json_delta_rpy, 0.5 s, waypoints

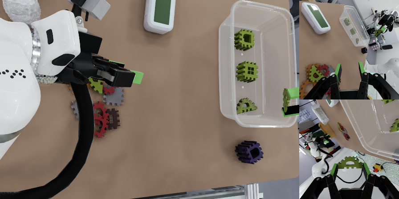R 485 -321 211, -14 86 -50, -48 -50 -72, 73. L 548 41 161, -2 -89 -46, -45 -40 79, 53. Camera 446 214 721, 8 -36 -93, -2 -93 36

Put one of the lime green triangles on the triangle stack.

{"right": {"position": {"x": -6.8, "y": -40.9, "z": -74.9}, "rotation": {"roll": -30.5, "pitch": -9.1, "yaw": 18.0}, "grip": 0.37}, "left": {"position": {"x": 14.0, "y": 38.3, "z": -57.1}, "rotation": {"roll": 33.7, "pitch": 7.9, "yaw": 10.8}}}
